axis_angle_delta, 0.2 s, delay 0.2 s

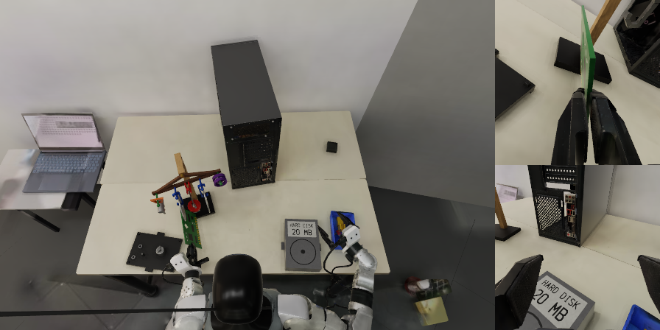R 280 -296 186, 85 52 -8, 52 -85 4, 81. L 236 193 86, 96 15 -25, 25 -87 43, 3. Camera -83 -37 1147, 53 2 -85, -1 -100 -3

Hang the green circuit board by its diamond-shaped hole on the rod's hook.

right position: 0.0 0.0 0.0; rotation: -0.37 0.87 -0.34 0.1; gripper: 8.1
left position: 2.1 -0.6 1.9; rotation: 0.98 0.18 0.09 17.5; gripper: 0.0
